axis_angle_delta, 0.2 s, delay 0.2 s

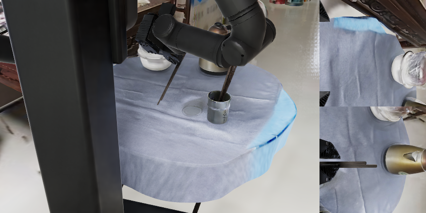R 336 -114 203, 71 -18 -68, -22 -98 3, 10. L 256 231 127, 80 -10 -60, -15 -99 -3, 108. Camera -816 -412 729, 81 26 -52, 31 -95 0

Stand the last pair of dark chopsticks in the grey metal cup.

right position: 1.4 -7.7 5.3; rotation: -0.21 -0.97 -0.13 13.7; gripper: 0.0
